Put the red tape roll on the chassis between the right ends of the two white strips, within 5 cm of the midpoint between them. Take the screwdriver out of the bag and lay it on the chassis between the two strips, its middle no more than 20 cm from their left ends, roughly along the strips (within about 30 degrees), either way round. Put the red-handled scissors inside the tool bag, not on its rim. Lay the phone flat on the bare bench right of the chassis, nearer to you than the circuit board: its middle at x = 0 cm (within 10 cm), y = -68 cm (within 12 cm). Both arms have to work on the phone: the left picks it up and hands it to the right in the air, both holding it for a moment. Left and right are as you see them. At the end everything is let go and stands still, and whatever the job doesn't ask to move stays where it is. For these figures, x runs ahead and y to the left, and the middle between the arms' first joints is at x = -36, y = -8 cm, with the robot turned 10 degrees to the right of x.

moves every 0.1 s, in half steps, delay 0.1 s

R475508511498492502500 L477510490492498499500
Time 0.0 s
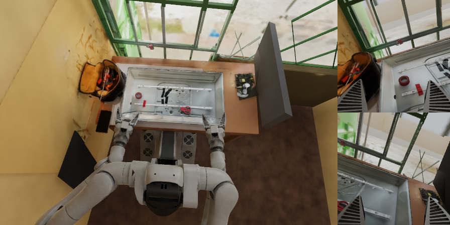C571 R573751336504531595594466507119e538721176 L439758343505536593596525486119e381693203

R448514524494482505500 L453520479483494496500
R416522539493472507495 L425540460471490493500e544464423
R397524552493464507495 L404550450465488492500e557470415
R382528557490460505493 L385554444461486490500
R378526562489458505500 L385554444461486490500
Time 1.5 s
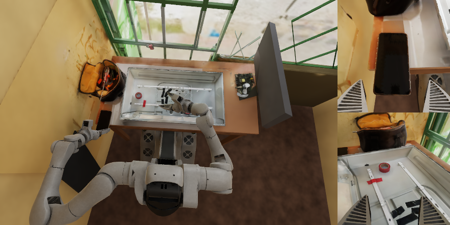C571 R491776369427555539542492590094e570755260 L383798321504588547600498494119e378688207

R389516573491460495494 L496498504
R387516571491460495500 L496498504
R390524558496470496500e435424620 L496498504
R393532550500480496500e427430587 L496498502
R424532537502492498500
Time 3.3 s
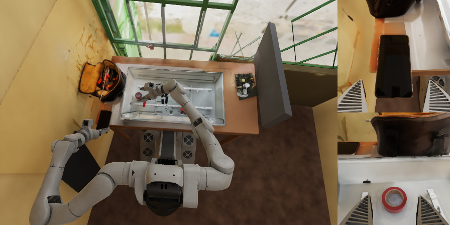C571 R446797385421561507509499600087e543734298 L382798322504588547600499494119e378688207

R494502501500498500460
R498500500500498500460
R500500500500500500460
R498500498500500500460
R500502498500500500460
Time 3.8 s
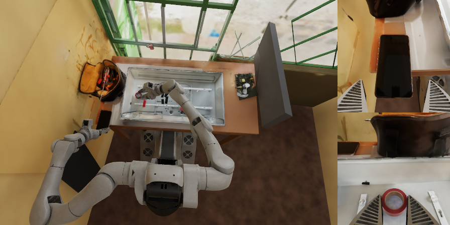C571 R445797386421561507508499600047e541733299 L382798322504588547600499494119e378688207

R502504498498500498460
hold
hold
hold
hold
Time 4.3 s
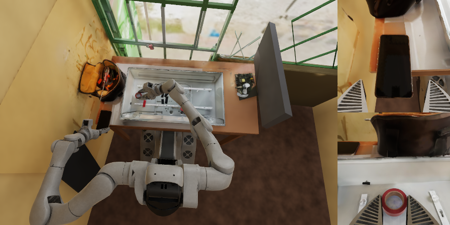C571 R445797386421562507508499600047e542733299 L382798322504588547600499494119e378688207

R502472502
R502444502
R535418504502508502490
R567406505502514502490
R608450496500522500490
R632484493498528498490
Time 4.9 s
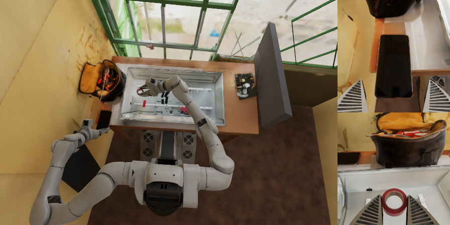C571 R453780386422561512514498599047e551737297 L382798322504588547600499494119e378688207

R644510490498530498490
R642514490498528498490
R640516489498528498490
R638514489498528498490
R637514485498528500490
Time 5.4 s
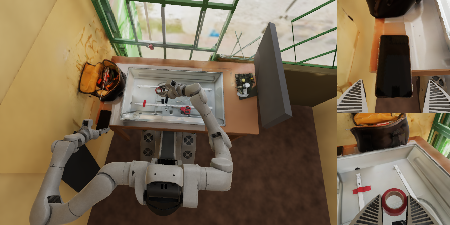C571 R488778387428561532539498592047e569747283 L382798322504588547600499494119e378688207

R637514485498528500490
R635516483498528500490
R633514483496528500490
R631514484496528500490
R631512486498528498490
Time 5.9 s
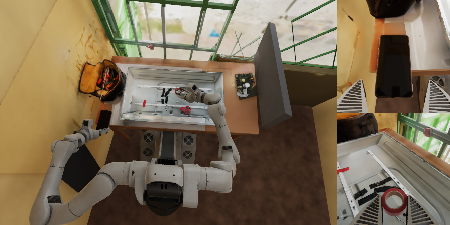C571 R524778386438561549561499579047e580751268 L382798322504588547600499494119e378688207

R631512486498526498490
R631512486498526500490
R631512486498528500490
R629510486498528500490
R627518488498528502490
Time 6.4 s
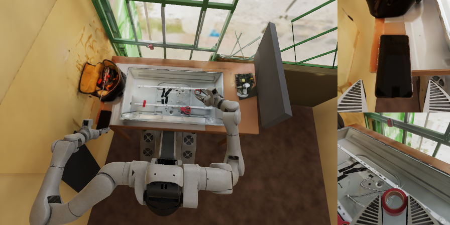C571 R559778385453561563579498561047e585752256 L382798322504588547600499494119e378688207

R628526490498528502490
R583566491498518500490
R540598494498508500490
R511588493
R503564494
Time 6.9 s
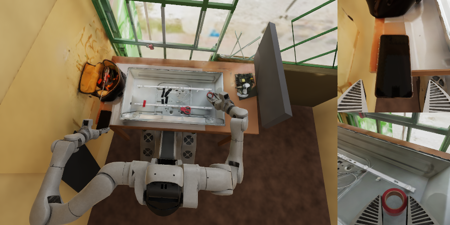C571 R580789384463561570588499548047e583754250 L382798322504588547600499494119e378688207

R502534496
R502514496
R500504498
R500504498
R502504498
R502504498
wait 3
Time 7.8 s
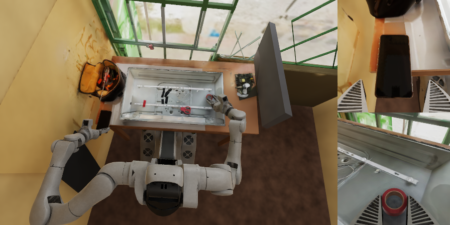C571 R581797383463561570588500547047e581755248 L382798322504588547600499494119e378688208

hold
R500500500500500500523 L499520506
R500500500500500500523 L497540512
R502500500500500500521 L498540522
L499534526
R507482487 L498520520
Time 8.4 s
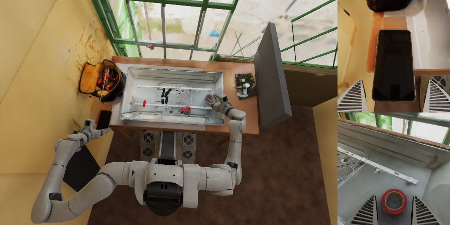C571 R581797383463561570588499548068e581755248 L382806324504588547600498494119e377690211

R513466474 L500508514
R514434466500500500520 L501504508502502500493
R512412464500500500520 L499500506500502500493
R507404473500498500530 L500502502500500500485e502512500
R502406482500498500521 L502502500500500500485e504512498
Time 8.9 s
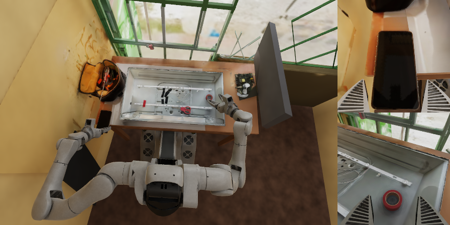C571 R584782377463561570588499547091e586753246 L381808326504588548600499494109e376692213

R503422492500500500519 L504500500500500500485
R502440498500500500511 L504500500500502500485
R498466500502500500506 L504500500500500500485
R498482502 L502500500500500500485
R498494502e510494499 L502500500500500498493
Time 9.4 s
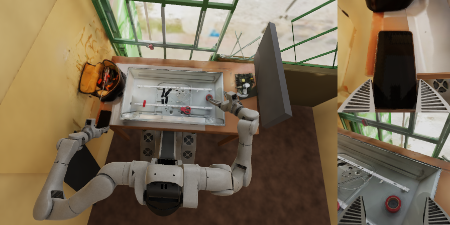C571 R585769374463562570588499547115e592750248 L381808326504588548600499494086e377693213

R500496502e510494499 L502500500500500498493
L498500500500500500493
hold
hold
hold
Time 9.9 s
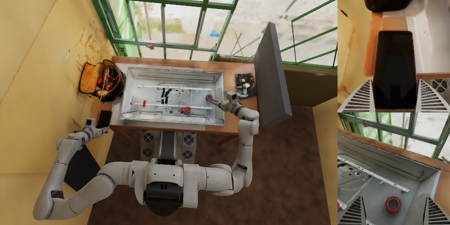C571 R585769375463561570588499547115e593749248 L382808326505588548600498493086e377693213

hold
hold
R471496495498490498500 L498474500
R445494490497480494500 L498448500
R410486484499470490500 L514418500500504500490
R391480482501464488500 L520396500500508502490
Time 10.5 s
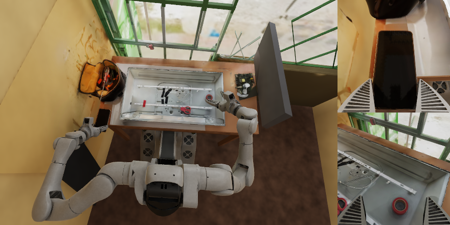C571 R577769373459564565583497555115e596748249 L381800327504587548600499493086e377691212

R379478479500458486500 L562420517505532508490
R375476480502456484500e545462539 L604454535509556511490e486454522
R375472482504458483500e541458548 L626468548515566512490e485460532
R384472485506460483500 L626474548517566510490
R380470487506458485500 L628476548519568506490
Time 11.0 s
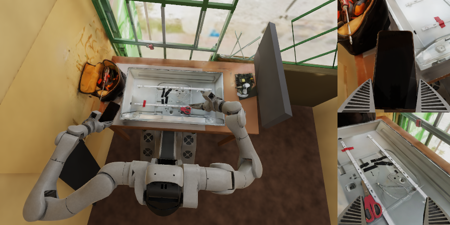C571 R545766366446570547557489581115e603741257 L399783336515584552590510458086e375683215

R378468485508458485500 L628476548519568506490e487500548
R378464489513458487500 L626478546519568504490e488516554
R380462491513458487500 L621466557524568501490
R378462491513460487500e489454598 L613466556524564497490
R377456495515460488500e477452601 L608470548520560498490
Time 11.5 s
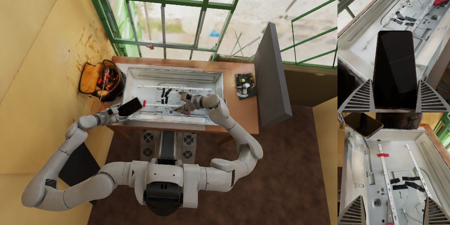C571 R516764359440575529524482595115e604734274 L427778347540577549555523420086e372682226

R377454497517460490500 L581476537516546498490e496508571
R373458496517460492500 L561480527512534497490e500510554
R381462493515462494500 L531480523508516499490
R391466494513466494500e452456574 L511488513504506500490
R413472496512474497500e462458558 L504496502
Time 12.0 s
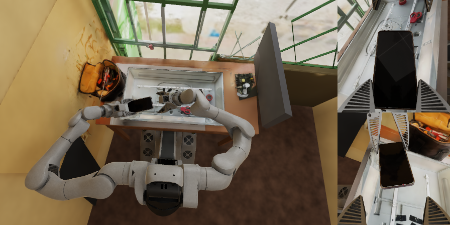C571 R482759353439578514485471595115e593725297 L446774355558571540525532409086e371682241

R432472499512478499500 L504498500
R464484498506488499500 L506498499
R488492501 L506496499e500510496
L504498500e500510496
L498494504
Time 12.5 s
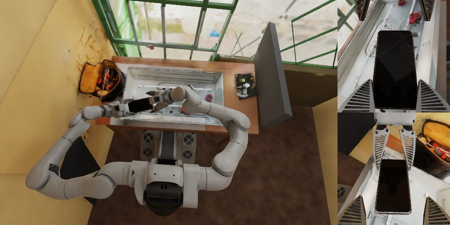C571 R471755352438578511474467591115e587720304 L446774355558571540524532408086e371683242

hold
hold
hold
hold
hold
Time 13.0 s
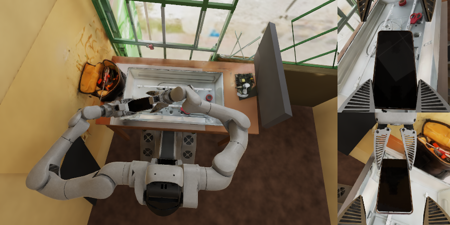C571 R471755353439578511474467591115e587720304 L446773355558571540525532408086e371683241

hold
R487520506500498498500
R473540511500496496500
R465540512
R467534512502496500500
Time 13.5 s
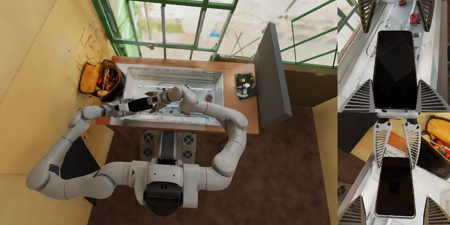C571 R468761354440579510472468590115e584721305 L446773355558571540525532408086e371683241

R473530507e486504504
R478526504
R488510503500500500493
R494502501500500500493
R498500500500500502485
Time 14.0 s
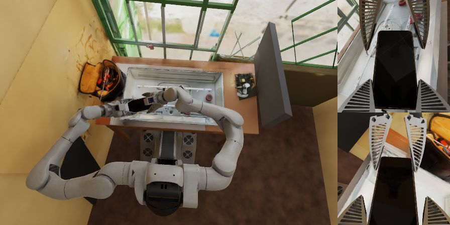C571 R463767355440580509470467590112e581722306 L446773355558571540525532408086e371683241

R498500502500500500485
R498500500500500500485
R500500498500500500485
R500500500500502500485
R500500502500502500485
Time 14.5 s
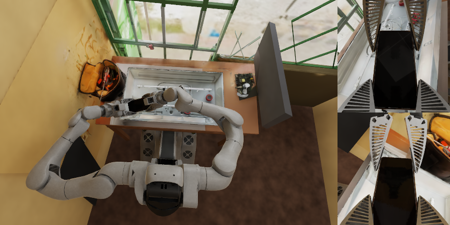C571 R463767355440580509470467590086e581722306 L446773355558571540525532409086e371683241

R500500502500500502493
R500500502500500502493
R500500502500500500493
hold
hold
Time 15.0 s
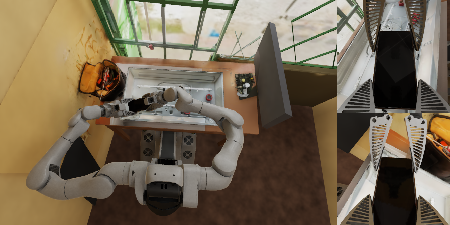C571 R463767355440579509470467590085e581722306 L446773355558571540525532408086e371683241

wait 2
L502500500500500500534
L502500500500500500534
L500500500500500500523
L500500500500500500505
L485480490
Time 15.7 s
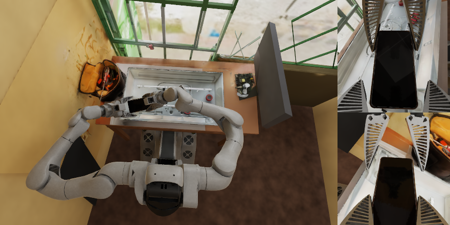C571 R463767355440579509471467590085e581722306 L446773355558571540525532408118e371684240

L468460481500498500500e501520452
R532502495498508500490 L433448495496482500494e504520443
R564504493496518502490 L403436517494466499494
R593510488492526503490 L399462549488448497485
R609516482490530503490 L400490579483436496489
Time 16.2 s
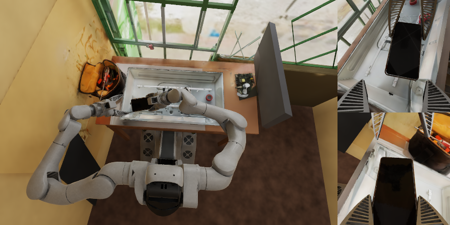C571 R471766356440579514478467592085e587723301 L431762356552572546539528412109e371685233

R625520480490532503490 L402498597483434494485
R634526477488534503490 L403500601485434494488
R640528475488536503490 L401498605487434493485
R640530471488536503490 L399492606487434491488
R637536465488536503490 L412484592491446493486
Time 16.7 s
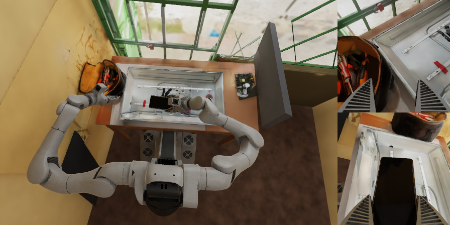C571 R503765355442577528509472596085e605727281 L408765378527577557584510447081e371682248

R635540463487536506490 L426480579498458496492
R632542459485534506490 L446488560498468496493e507498549
R628544456487532506490 L452464562504472498500
R626544454487534507490 L458452573508472495493
R624548452485534510490 L456450577508472495495
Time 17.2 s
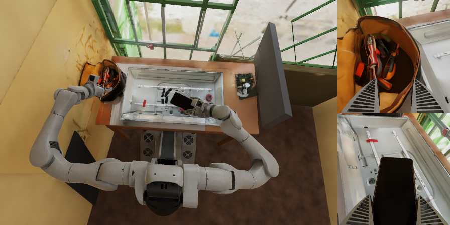C571 R538766354450575544541476588085e616727252 L393771389512581557597502477064e374678263

R620546453485534512490 L456468593508472495493e503552560
R622538460489534511490 L454488610507468493495e510586575
R623534466491536511490 L486506594507480493500e516572569
R623530470493536511490 L510508569507494493500
R626524472495536511490e476506432 L502508532
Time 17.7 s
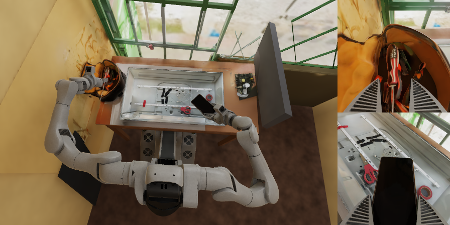C571 R572771349459573554568485572085e612731228 L384773407503580560600499497056e376689277

R628520474495536511490e478504442 L500496514
R628520476497536512490 L496494504
R629518480499536512490 L496498502
R631516480499538510490 L496498502
R631514482499538510490 L496498502
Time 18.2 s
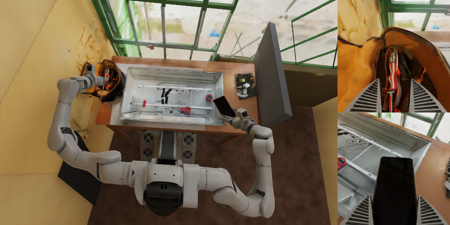C571 R606773345472571565588493546085e606734217 L385774409504580560600497497056e376691279

R633520483501538510490 L496498502
R633522485503538510490 L496498502
R600558491503528506490
R568594495502520504490
R528606497502508504490
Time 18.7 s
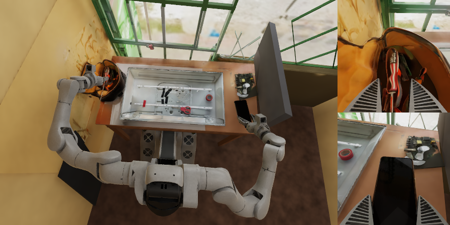C571 R636784341488569571598499518085e601738216 L384774409503579561600497498056e376691279

R512600501
R502572502
R502546502
R502520502
R500504502
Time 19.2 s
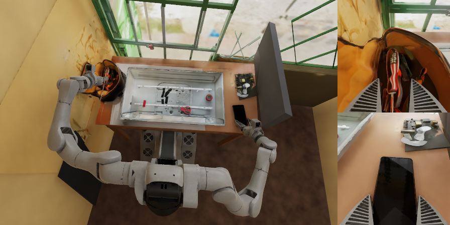C571 R638803341488568572599500516085e595743215 L384773410503579561600498498056e376691279

hold
hold
R500500500500500500523 L498522514500500500495
R500500500500500500523 L495542529500500500495
R500498500500500500516 L502540536
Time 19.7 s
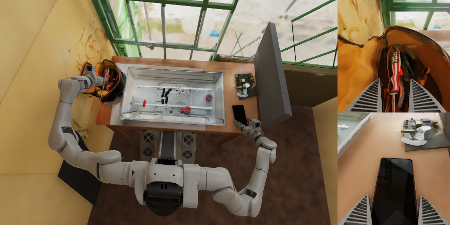C571 R638803341488568572599500516092e595743215 L383776410503580560600498498053e377691280

R500498498 L504532538
R502482486 L505518526
R505464471 L506506513
R500438460 L501502506500500500460
R495420456 L500502502500500500460
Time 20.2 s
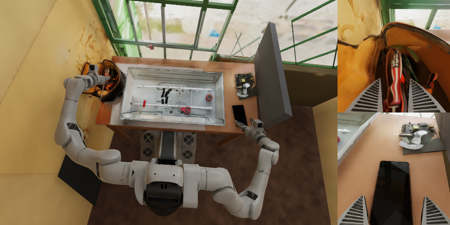C571 R640797339489567573599499516107e596741213 L384784417503580561600498498041e380695286

R494412466 L500498500500500500469
R493414477 L500500500500500500475
R494434487 L500500500500500500475
R493456491 L500500500500500500475e498488500
R493480493 Le498488500
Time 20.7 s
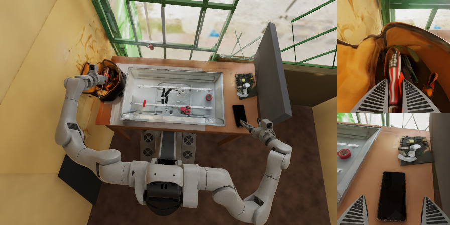C571 R640776333489568573599499516107e600736210 L384784417503579561600498498025e380695286

R495496494
R496502496
R496502496 L502502496
R498502496
R498502496
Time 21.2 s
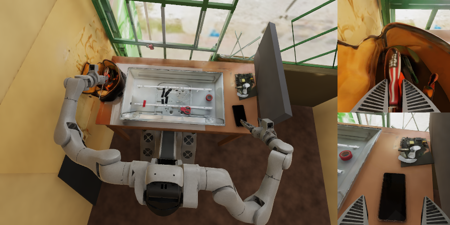C571 R639774333489568573599499516107e601735210 L383784417503579561600498498025e380694286

R498502496
hold
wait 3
L500472502
L500444502
L506404501500502500490
